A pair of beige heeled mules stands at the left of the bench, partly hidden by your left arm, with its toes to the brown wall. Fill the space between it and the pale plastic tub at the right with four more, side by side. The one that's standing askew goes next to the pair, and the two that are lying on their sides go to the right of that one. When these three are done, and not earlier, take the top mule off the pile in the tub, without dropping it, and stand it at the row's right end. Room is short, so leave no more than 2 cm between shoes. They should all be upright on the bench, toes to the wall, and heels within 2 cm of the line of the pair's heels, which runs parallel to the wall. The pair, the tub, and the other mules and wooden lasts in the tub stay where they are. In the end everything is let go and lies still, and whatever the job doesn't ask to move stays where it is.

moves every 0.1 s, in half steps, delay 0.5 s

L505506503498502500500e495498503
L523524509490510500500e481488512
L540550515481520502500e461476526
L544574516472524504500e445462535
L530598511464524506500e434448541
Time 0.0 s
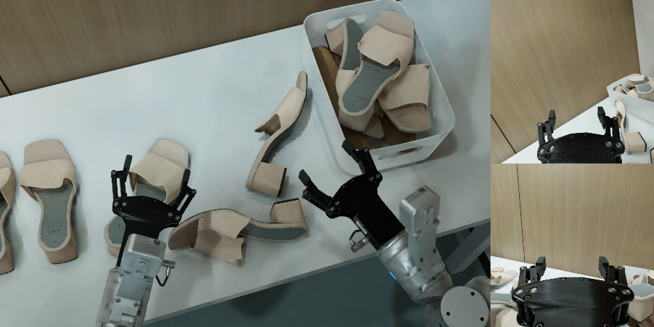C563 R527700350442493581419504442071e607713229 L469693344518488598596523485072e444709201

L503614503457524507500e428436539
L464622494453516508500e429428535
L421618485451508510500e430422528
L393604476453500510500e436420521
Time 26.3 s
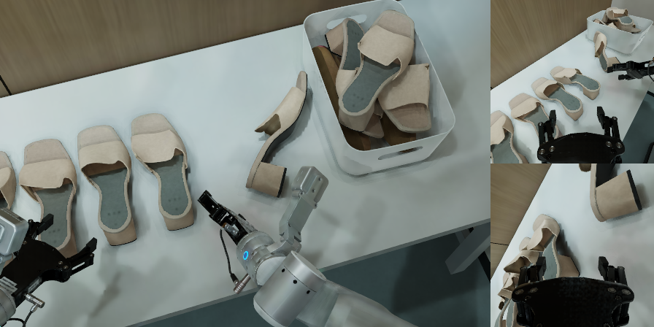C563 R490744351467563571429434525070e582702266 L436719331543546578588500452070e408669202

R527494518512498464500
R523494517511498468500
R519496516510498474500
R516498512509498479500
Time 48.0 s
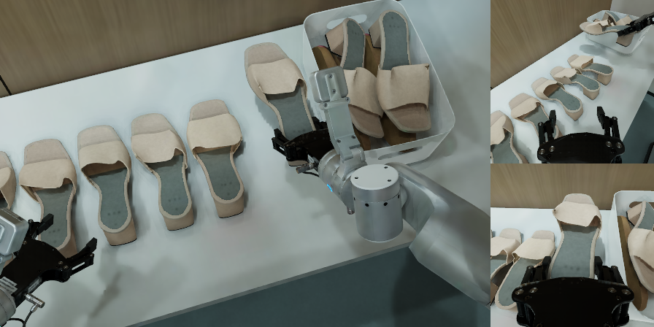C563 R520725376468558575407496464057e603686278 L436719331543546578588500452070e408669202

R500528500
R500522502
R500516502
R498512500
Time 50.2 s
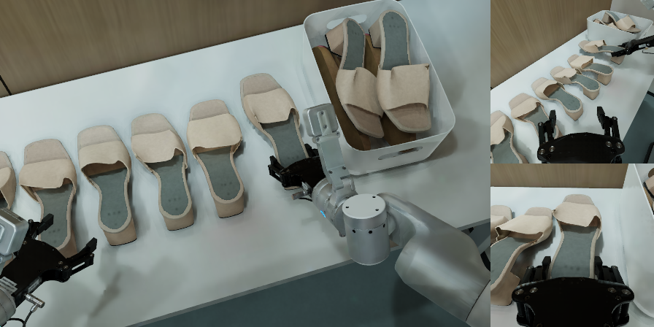C563 R519747376467559574407496462057e599691275 L436719331543546578588500452070e408669202

R498516500
R498518498
R498516498498502500490
R498510498
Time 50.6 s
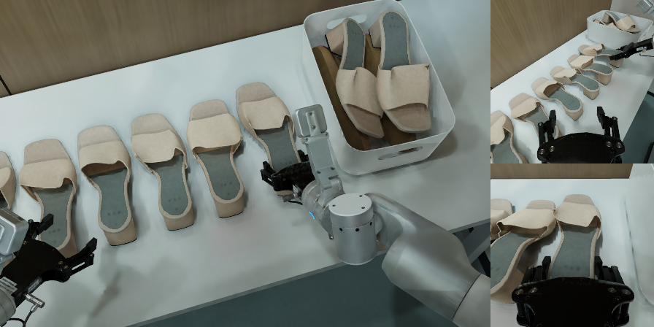C563 R516749374469563572407495464057e595691276 L436719331543546578588500452070e408669202

R498504500
hold
hold
hold
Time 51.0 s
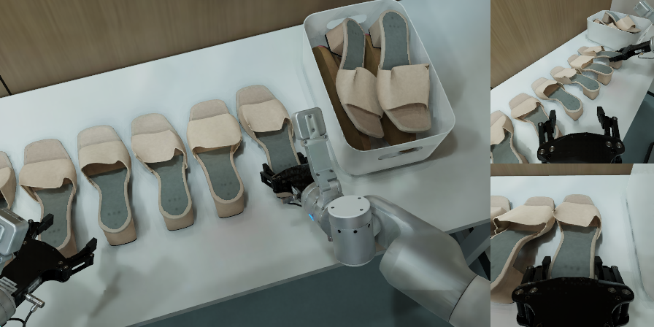C563 R516752374470563572407495465057e594691276 L436719331543546578588500452070e408669202

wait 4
R500500500500500500515
R500500500500500500515
R500500500500500500513
hold
hold
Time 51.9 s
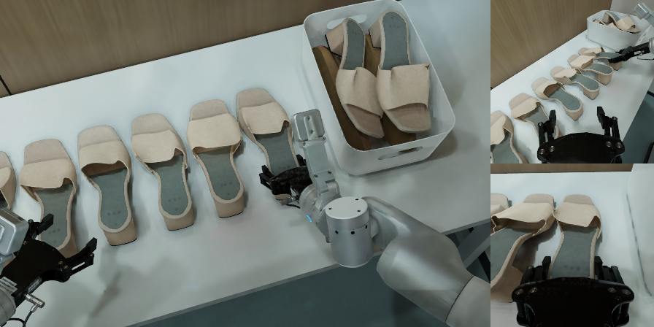C563 R516753374470563571406495465057e594692276 L436719331543546578588500452070e408669202

hold
hold
R509472479500498498500
R515440462500496498500
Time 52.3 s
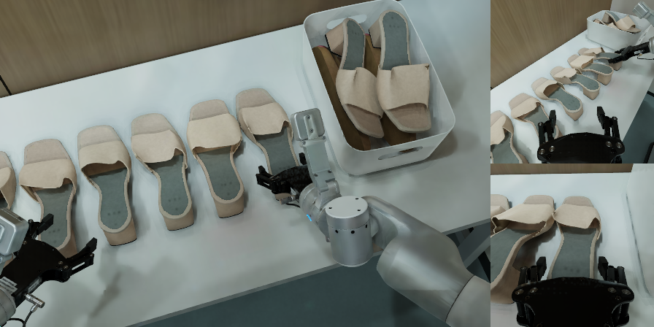C563 R516752374470563572406495465070e594692275 L436719331543546578588500452070e408669202

R526418457500486500500
R534416458500478502500
R547416463502472500500
R549418462502470498500
R555416465502468498500
R552414467500466500500
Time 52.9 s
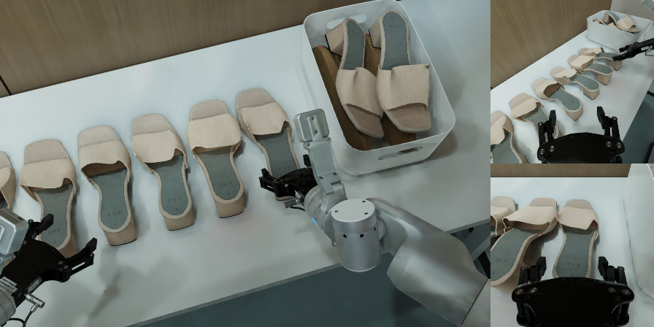C563 R517745369468564570407496463070e601690275 L436719331543546578588500452070e408669202

R536448483500482498500e546468486
R516478500e512496492
R499502496
hold
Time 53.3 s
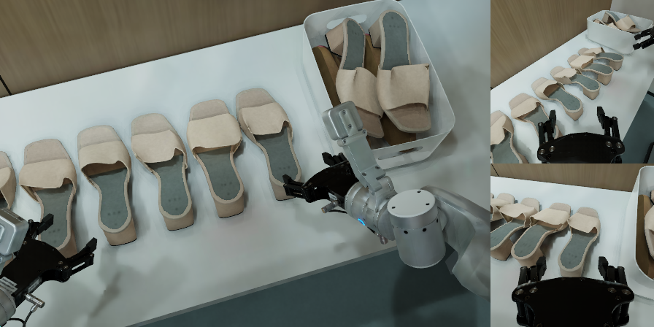C563 R525729361454564562417495444070e618683272 L436719331543546578588500452070e408669202

hold
hold
hold
hold
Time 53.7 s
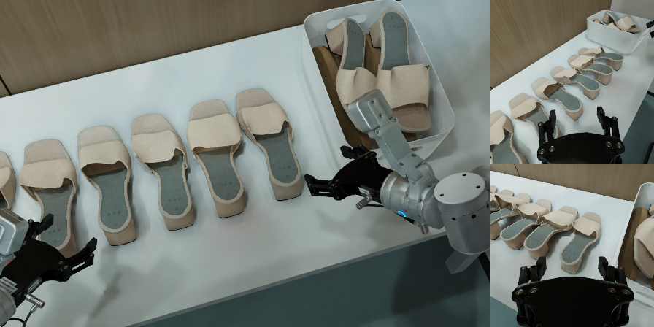C563 R531720358448564557424495436070e627677270 L436719331543546578588500452070e408669202

hold
hold
hold
hold
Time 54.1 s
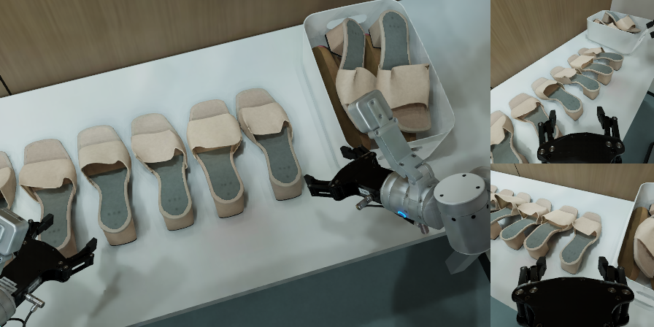C563 R531720358448564557424495436070e627677270 L436719331543546578588500452070e408669202

hold
hold
hold
hold
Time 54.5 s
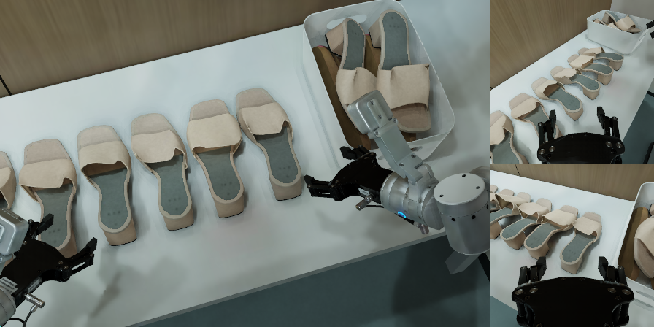C563 R531720357448564557424495435070e627677270 L436719331543546578588500452070e408669202

done
